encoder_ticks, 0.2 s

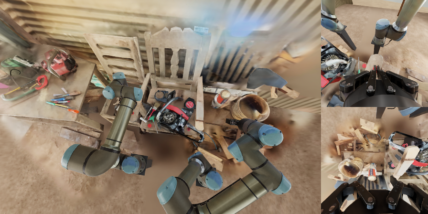R joints 44 -127 110 -95 -71 -40, 372 -369 420, 48 -1 -88, 2 100 0, 87. L joints 85 -89 88 -64 -99 -21, 382 358 310, -45 -12 -89, -31 95 3, 4. Camera 81 3 1206, 38 13 -92, 16 -98 -8
2544,606,3295,971,1242,1589,87,3011,1039,3052,1320,919,1809,4

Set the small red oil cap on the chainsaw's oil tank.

2544,606,3295,971,1242,1589,87,2996,1045,2982,1365,896,1752,0
